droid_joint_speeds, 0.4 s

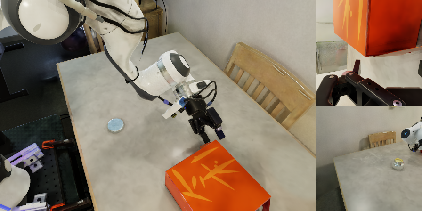R joints 10 48 -8 -97 -69 117 45, 652 -158 66, 8 -88 -47, -9 47 -88, 87. Camera 310 -411 673, 30 59 -75, 89 -45 0

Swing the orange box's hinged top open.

[0.00, 0.00, 0.00, 0.01, 0.02, -0.01, -0.02, 0.00]
